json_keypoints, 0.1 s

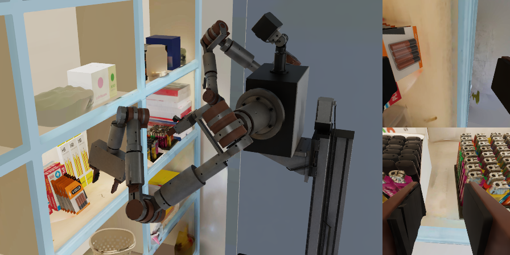R 470 -147 111, 81 5 -58, 7 -100 1, 30. L 459 439 120, 31 -2 -95, -95 3 -31, 72. Camera -332 1594 830, 35 -87 -34, -93 -37 0
{"right": {"points": [372.3, -153.0, 181.2, 467.9, -122.0, 111.1, 471.3, -171.4, 111.4]}, "left": {"points": [422.5, 442.3, 234.7, 415.5, 441.0, 106.4, 502.9, 437.8, 134.6]}}

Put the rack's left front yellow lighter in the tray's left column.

{"right": {"points": [372.8, -194.4, 180.2, 467.8, -162.6, 109.9, 471.8, -210.8, 110.1]}, "left": {"points": [422.5, 442.4, 234.7, 415.6, 441.1, 106.4, 502.9, 438.0, 134.6]}}
